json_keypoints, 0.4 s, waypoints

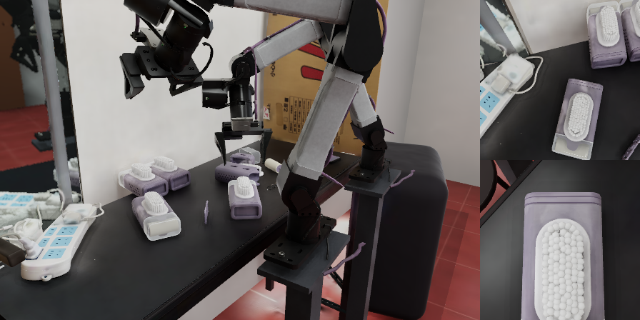R 229 90 118, -36 44 -82, 79 62 -1, 89. L 283 330 315, 69 -15 -71, -27 -96 -6, 89. Camera -272 868 447, 52 -79 -34, -83 -55 0
{"right": {"points": [271.3, 37.4, 217.3, 185.8, 56.5, 118.8, 271.6, 123.9, 117.8]}, "left": {"points": [200.3, 347.9, 400.1, 268.6, 277.4, 311.9, 298.0, 382.7, 318.6]}}

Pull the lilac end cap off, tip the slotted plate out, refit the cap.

{"right": {"points": [270.6, 38.3, 229.6, 184.2, 58.8, 132.0, 270.4, 126.5, 131.6]}, "left": {"points": [200.2, 347.8, 400.0, 268.4, 277.2, 311.8, 297.8, 382.6, 318.3]}}
